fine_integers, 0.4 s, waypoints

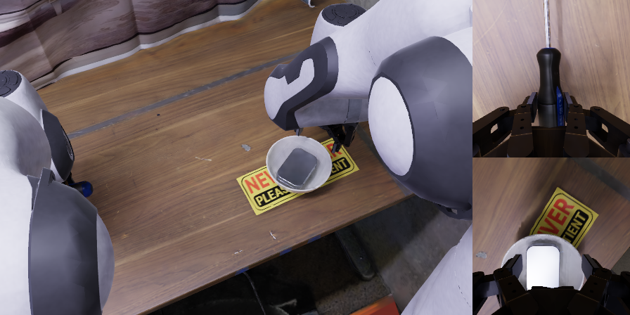R 443 -372 113, 0 -3 -100, -84 -54 1, 75. L 560 135 85, 3 -1 -100, 96 -29 3, 32. Camera 12 19 897, 49 -23 -84, -43 -90 0
44345,-37187,11336,27326,-15032,261,7468,55972,13501,8459,25027,18629,257,3163

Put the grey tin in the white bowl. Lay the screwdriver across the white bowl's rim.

40676,-50995,14252,27346,-15256,-96,8026,54380,13668,14053,25003,18927,39,5
